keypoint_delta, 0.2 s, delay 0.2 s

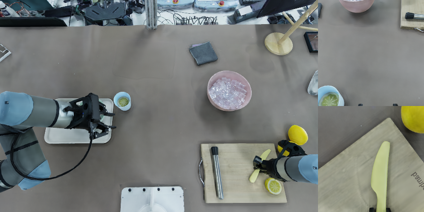R 428 791 -1, 0 100 0, 81 0 -59, 19. L -173 629 164, 53 84 12, 18 3 -98, 45. Camera 823, 0 94 34, 100 0 0

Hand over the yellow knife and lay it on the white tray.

R466456510518500491486499511 L500500500499500504501500496
